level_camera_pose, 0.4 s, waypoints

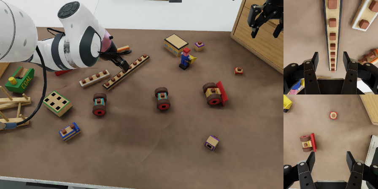R 369 449 574, 0 100 0, 100 0 -3, 66. L -106 639 645, 31 91 28, -70 2 71, 54. Camera 703, -3 79 61, 100 4 0
R592612393500600500600500497066 L473660411531591528430502571054

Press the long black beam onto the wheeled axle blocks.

L473661412530591530428501570054
